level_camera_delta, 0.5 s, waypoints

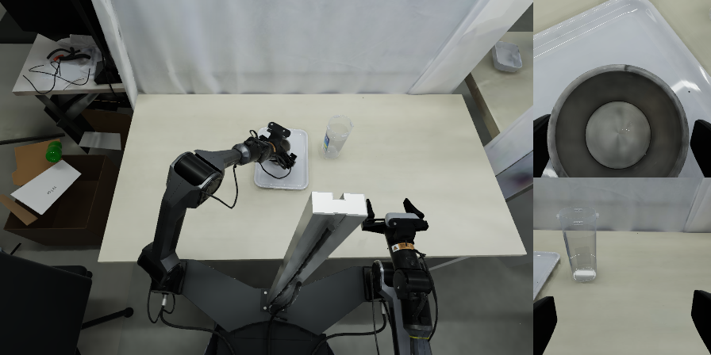R 348 732 302, 3 25 97, 100 -7 -1, 99. L 68 874 559, 37 79 48, 80 0 -60, 99. Camera 928, 2 89 46, 100 -2 0

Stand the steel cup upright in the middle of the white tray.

R500500500500500500501 L469411459500499500501
